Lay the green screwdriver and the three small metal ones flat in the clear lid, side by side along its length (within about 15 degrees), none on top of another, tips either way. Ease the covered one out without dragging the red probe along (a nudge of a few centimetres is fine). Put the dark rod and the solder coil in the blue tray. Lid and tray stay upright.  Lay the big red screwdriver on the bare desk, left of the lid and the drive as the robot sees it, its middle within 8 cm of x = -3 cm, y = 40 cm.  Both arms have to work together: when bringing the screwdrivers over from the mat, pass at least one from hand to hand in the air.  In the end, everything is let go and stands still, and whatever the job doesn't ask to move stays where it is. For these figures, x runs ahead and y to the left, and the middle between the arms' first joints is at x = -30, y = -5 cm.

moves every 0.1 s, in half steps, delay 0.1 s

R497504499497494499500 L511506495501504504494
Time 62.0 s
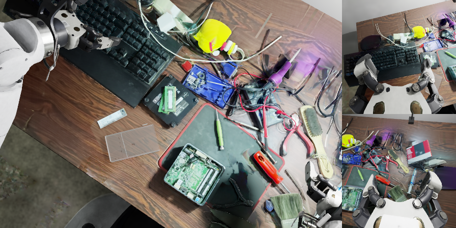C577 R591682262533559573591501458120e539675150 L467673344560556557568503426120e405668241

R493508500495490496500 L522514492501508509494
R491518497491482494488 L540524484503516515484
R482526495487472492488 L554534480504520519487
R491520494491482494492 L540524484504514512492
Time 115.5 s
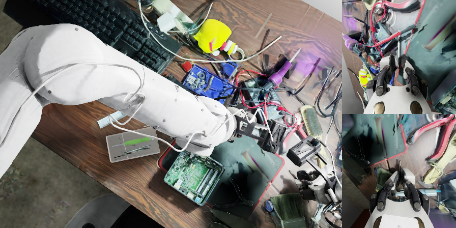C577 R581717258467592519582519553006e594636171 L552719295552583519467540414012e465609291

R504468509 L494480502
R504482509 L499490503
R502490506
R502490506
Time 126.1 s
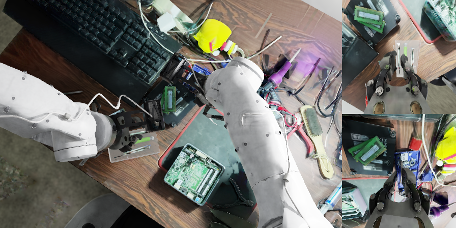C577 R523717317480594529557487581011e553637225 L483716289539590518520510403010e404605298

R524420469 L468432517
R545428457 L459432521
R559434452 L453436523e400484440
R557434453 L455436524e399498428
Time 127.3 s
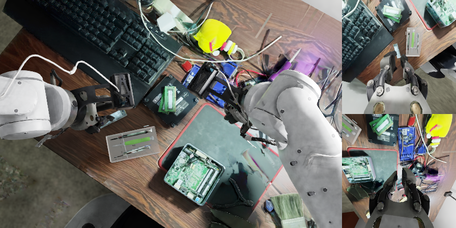C577 R537694302479593529556487581011e578634209 L469693295539590518520511403010e375598280

hold
hold
hold
hold
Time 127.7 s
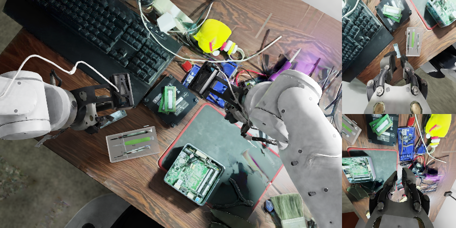C577 R537693302479593530557487581011e578633209 L469693295539590518520511403010e375598280

hold
hold
hold
hold
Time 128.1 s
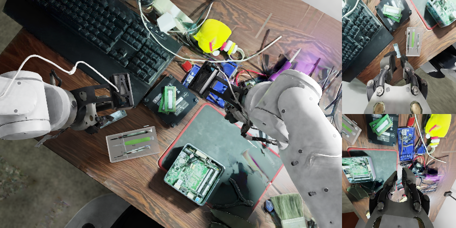C577 R537693302479593530557487581011e578633209 L469693295539590518520511403010e375598280

hold
hold
hold
hold
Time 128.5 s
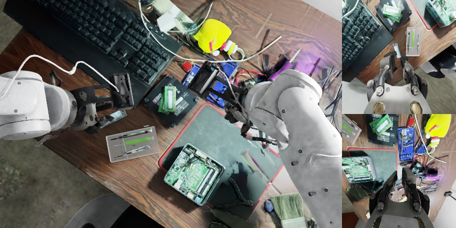C577 R537693302479593530557487581011e578633209 L469693295539590518520511403010e375598280

done
